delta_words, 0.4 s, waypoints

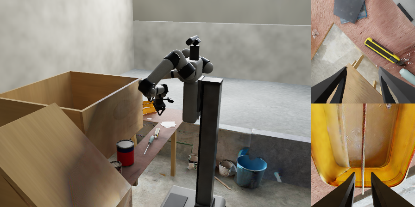R -47 820 2323, 0 100 0, -48 0 88, 25. L 22 761 1901, -3 96 29, 35 28 -89, 51. Camera 919, 0 34 94, 100 0 0

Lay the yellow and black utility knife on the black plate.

R left 1 up 45 away 3 tipaway 0 open 2 L left 5 down 55 near 16 tipnear 8 ccw 31 tipright 8 open 1
